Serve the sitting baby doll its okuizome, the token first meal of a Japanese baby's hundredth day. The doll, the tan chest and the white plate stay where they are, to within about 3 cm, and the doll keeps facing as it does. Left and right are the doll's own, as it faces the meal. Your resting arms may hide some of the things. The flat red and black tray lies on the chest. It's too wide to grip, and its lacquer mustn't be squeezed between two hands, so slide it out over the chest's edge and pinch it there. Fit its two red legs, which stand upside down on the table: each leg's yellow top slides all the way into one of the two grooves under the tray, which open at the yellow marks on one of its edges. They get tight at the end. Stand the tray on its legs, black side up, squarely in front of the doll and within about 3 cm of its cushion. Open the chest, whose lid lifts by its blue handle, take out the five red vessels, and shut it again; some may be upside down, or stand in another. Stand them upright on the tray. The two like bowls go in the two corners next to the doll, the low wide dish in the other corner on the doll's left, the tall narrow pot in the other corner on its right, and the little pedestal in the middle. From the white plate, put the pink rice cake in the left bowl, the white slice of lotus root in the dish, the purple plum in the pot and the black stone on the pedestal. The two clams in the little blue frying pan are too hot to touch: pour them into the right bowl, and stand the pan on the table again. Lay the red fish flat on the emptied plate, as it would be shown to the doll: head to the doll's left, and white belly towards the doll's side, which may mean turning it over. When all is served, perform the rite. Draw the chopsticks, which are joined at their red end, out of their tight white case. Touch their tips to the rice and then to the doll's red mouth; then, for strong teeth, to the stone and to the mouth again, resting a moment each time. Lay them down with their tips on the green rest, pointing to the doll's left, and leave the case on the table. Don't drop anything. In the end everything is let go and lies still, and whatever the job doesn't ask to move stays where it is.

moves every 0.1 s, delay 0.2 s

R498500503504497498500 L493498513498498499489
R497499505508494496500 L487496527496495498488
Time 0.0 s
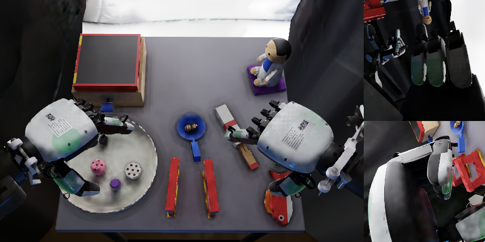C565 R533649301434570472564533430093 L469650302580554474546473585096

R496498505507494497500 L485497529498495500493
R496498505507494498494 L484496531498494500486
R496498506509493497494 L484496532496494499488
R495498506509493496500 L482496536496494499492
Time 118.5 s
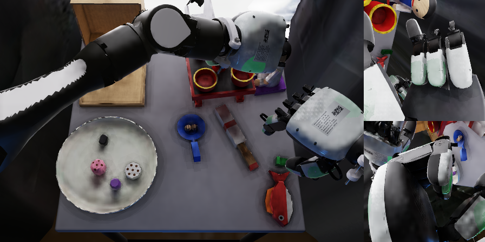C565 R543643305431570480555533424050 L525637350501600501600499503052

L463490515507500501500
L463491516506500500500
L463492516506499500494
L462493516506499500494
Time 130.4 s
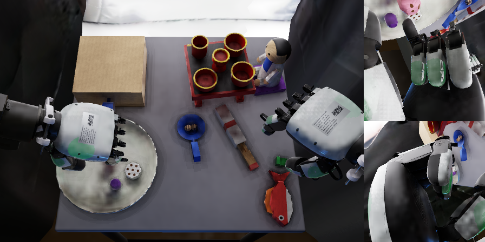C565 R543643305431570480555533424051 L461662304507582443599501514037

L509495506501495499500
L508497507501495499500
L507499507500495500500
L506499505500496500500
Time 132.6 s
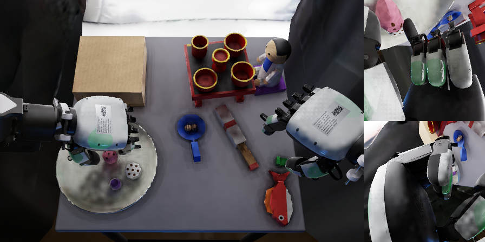C565 R543643305431570480555533424051 L466667309517582446595500531037

L500503500500500500475
L500501500500500500475
L500501500500500500484
L499500501500500500494
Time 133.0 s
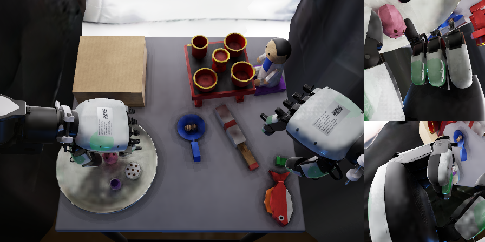C565 R543643305431570480555533424051 L466668309517582446595500531030

L499500501500500500494
L500500501500500500494
L500500500500500500504
L501489501
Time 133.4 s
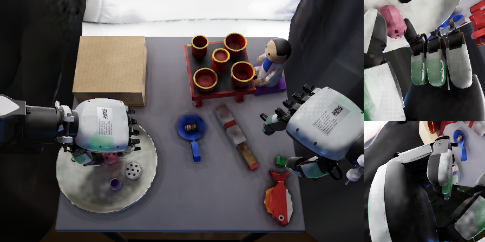C565 R543643305431570480555533424051 L466668309518582446595500531026

L502477502
L516470510501499499500
L527469518502498498500
L532475522503498498500
L535481520
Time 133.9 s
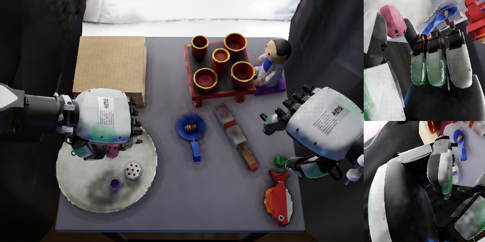C565 R543643305431570480555533424051 L469661311519581444594501533026

L533485519501500499500
L533486520
L534487520501499499500
L534487519
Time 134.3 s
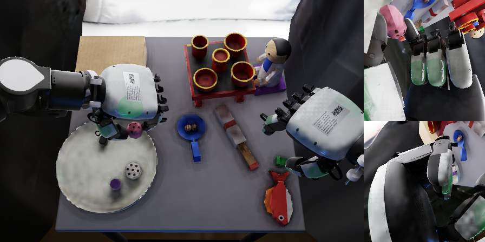C565 R543643305431570480555533424051 L481654318522581445593499536026

L534487519502499499500
L535486519502499499500
L534487518501499500500
L535487518501499500500
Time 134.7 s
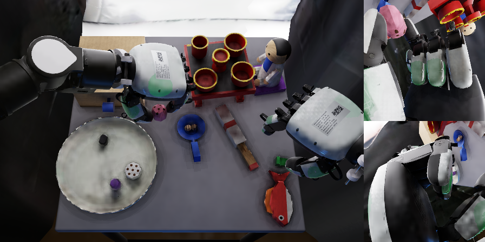C565 R543643305431570480555533424051 L492649325524581446592498539026

L535487518501499500500
L535487518501499499500
L535488518501498499500
L535489518501498500500
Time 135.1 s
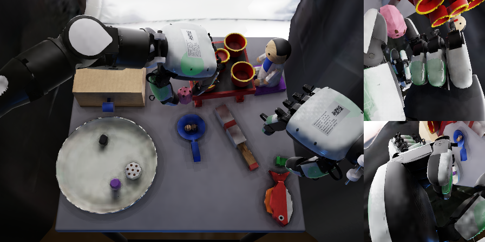C565 R543643305431570480555533424051 L504645332526581447591499541026

L535489518501499500500
L535491516501498500500
L531493513
L527495511501499501500
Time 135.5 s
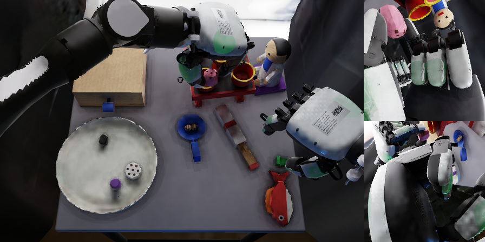C565 R543643305431570480555533424051 L516641339528581448589498545026

L522495509
L516496506
L513500504500499501500
L510503504
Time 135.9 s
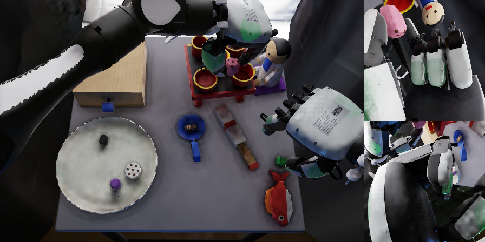C565 R543643305431570480555533424051 L525639343529582450588498547026

L509504504500499501500
L508503503
L507504502500499501500
L507504502
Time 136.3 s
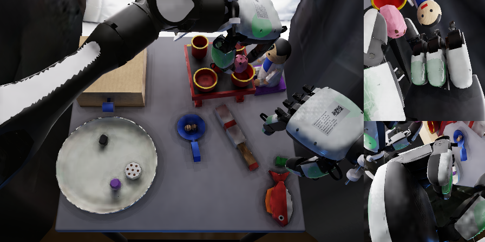C565 R543643305431570480555533424051 L529639345529582450587499549026

L507504503500499501500
L505502501
L502501500
hold
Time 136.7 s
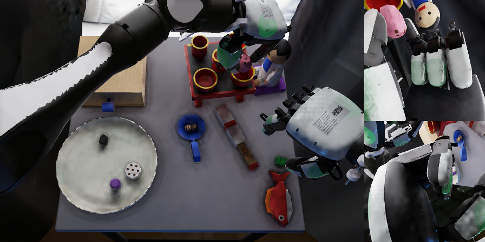C565 R543643305431570480555533424051 L531641346529582450587500550026

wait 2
L500504500
L500507500
L500508500
L500508499499500499500
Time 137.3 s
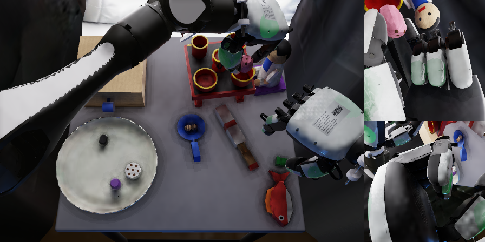C565 R543643305431570480555533424051 L531642346528582451587500550026

L500507499
L500507500
L500505500499500500521
L500502500500500500521
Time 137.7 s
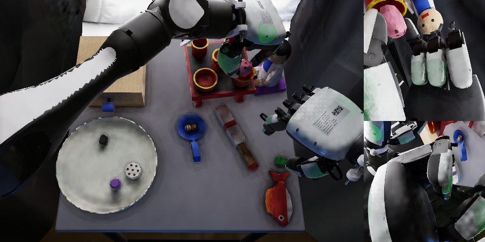C565 R543643305431570480555533424051 L531645346529582450587500550026

L500501500500500500513
L500501499500500500509
L500501499500500500506
L500501499500500500505
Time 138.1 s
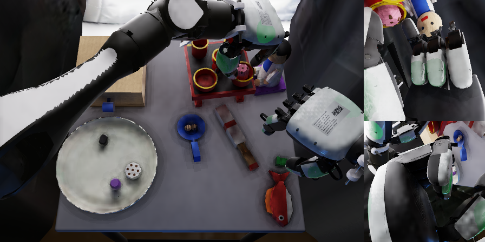C565 R543643305431570480555533424051 L531645346529582450586500550034

L500501499499500500505
L500501499499501500505
hold
hold
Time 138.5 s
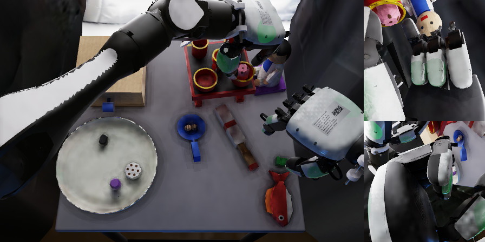C565 R543643305431570480555533424051 L531645346529582451586499550035

hold
hold
L499489499500500499500
L499477499
L492479496501495495500
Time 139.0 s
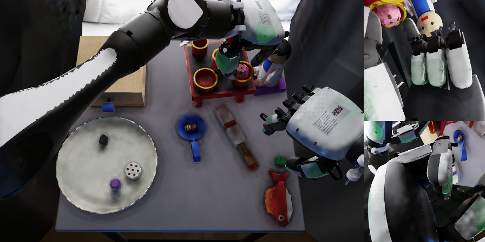C565 R543643305431570480555533424051 L531645346529581450586500550036

L484484494502491490500
L471498489501489489496
L462507485499487490500
L468507488499490493500
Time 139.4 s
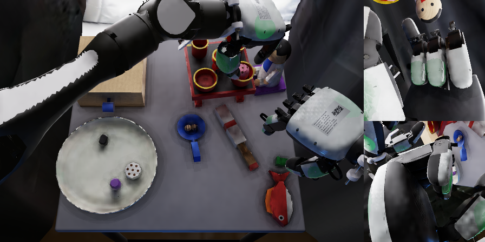C565 R543643305431570480555533424051 L530639342540578452583492556036

L469507487500490494500
L469507484500487494500
L469509479499487494500
L466510480500488496500
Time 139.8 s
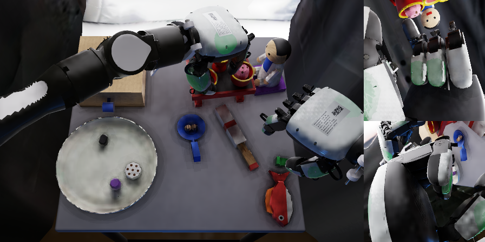C565 R543643305431570480555533424051 L519643337555572457572486568036

L466509480499486496500
L467508480498486496500
L469508477497485497500
L469507477498485498500
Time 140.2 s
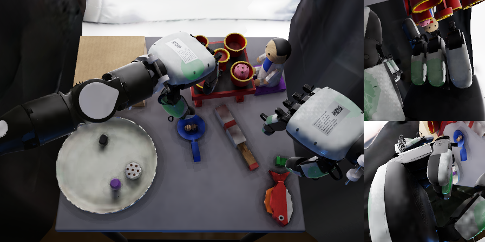C565 R543643305431570480555533424051 L508647328565567465560483579036

L472506478497486498500
L472507478497486499500
L471507477497484499500
L475506479497486499500
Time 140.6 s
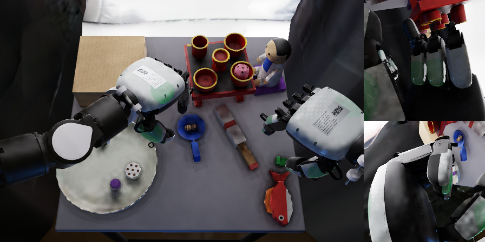C565 R543643305431570480555533424051 L497651320573564475543485589036

L475505478497486500500
L473506477497484501500
L477505480497487500500
L477506480497487500500
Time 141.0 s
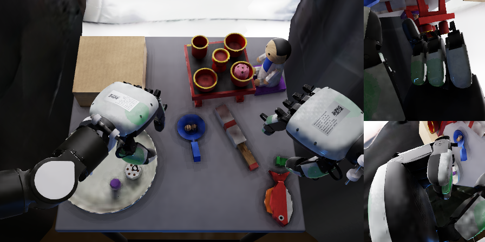C565 R543643305431570480555533424051 L488654311577563487525489596036

L475506479497485501500
L479506482497487502500
L484506484498488501500
L487506486498489500500
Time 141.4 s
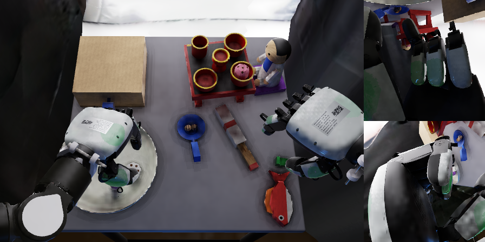C565 R543643305431570480555533424051 L479657303578563499507494600036

L489507486498491501500
L491506489498492501500
L494503493499494500500
L496504495499496500500
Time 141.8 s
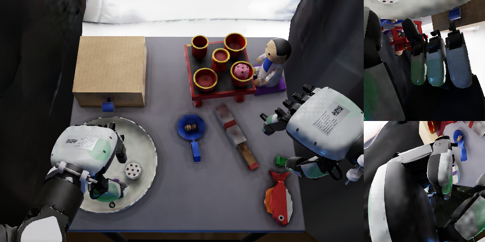C565 R543643305431570480555533424051 L473660298576564508493497600036

L497505496499496500500
L497505497499495500500
L498505497499495500500
L498505497499496500500
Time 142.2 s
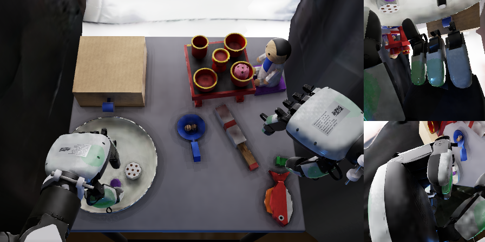C565 R543643305431570480555533424051 L471662296576564512486499599036

L498505497499496500500
L499503498
hold
hold
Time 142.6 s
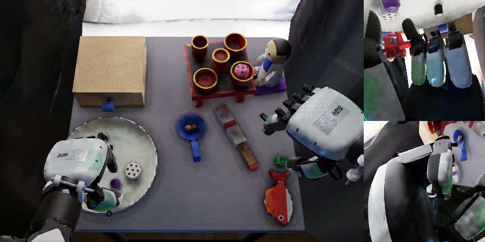C565 R543643305431570480555533424051 L470664295575565515481500598036

hold
hold
L499504502
L499508502500501500500
L498510502
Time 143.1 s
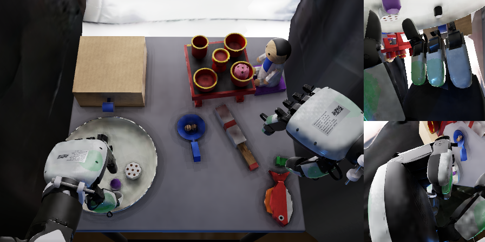C565 R543643305431570480555533424051 L470664295575565515480500598036

L499507502
L499506501
L500507501
L500508501
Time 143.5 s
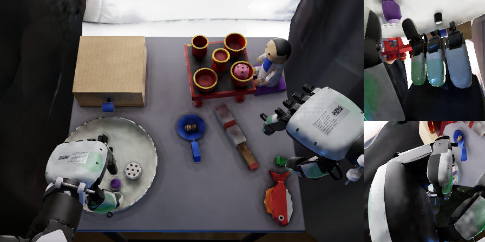C565 R543643305431570480555533424051 L470667295575565515480500598036

L500508501
L500505501501500501476
L499503501500500501476
L500502500500500500484
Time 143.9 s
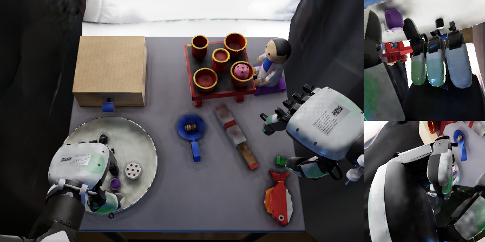C565 R543643305431570480555533424051 L470669295575564515481500598032

hold
hold
hold
L499501501500500500505
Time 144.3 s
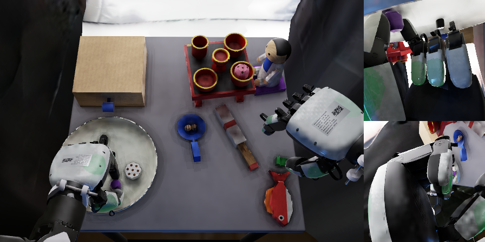C565 R543643305431570480555533424051 L470670295575564515481500598019

L500488502500502500500
L501477503501503499500
L508470519503509496500
L513470534506514495500
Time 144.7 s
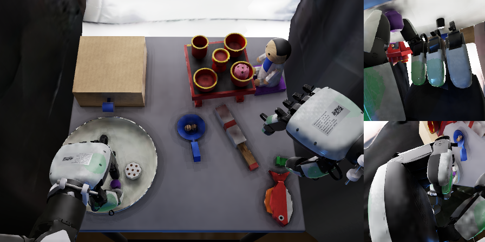C565 R543643305431570480555533424051 L470668295575565513483501598019

L514476540506514495500
L513482538505511496500
L515486535504511496500
L511491524503508497500
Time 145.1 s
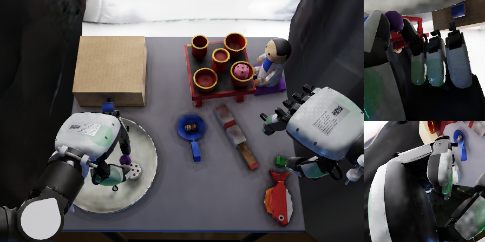C565 R543643305431570480555533424051 L476659306580559503499496600019

L512492524502508497500
L515490528502509497500
L518487534503510497500
L512491524503507498500
